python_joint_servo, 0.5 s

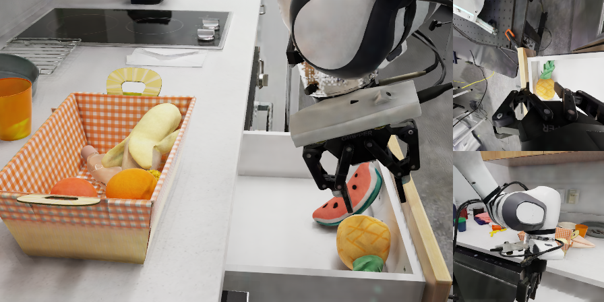R joints 8 9 -35 -140 -9 131 57, 342 -224 198, -34 -5 -94, 91 21 -35, 63. Camera 299 403 607, 32 -81 -49, -93 -37 0
arm.servo_j([0.142, 0.157, -0.617, -2.447, -0.158, 2.281, 0.992])
arm.gripper.move(0.063)

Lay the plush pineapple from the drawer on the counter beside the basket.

arm.servo_j([0.123, 0.440, -0.555, -2.355, -0.051, 2.360, 1.001])
